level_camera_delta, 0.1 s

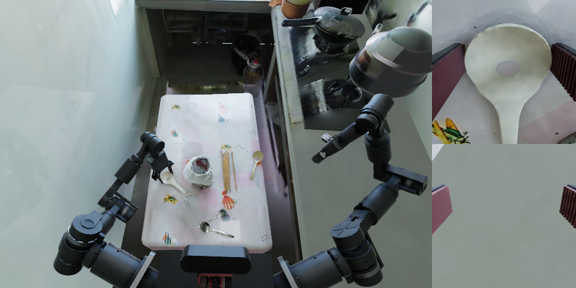R 446 965 547, 2 97 25, 79 -17 59, 86. L -281 1361 623, 10 99 -9, 67 0 75, 70. Camera 1370, 0 85 53, 100 0 0

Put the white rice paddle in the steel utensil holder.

R500500500500500500500 L500478499500501500495
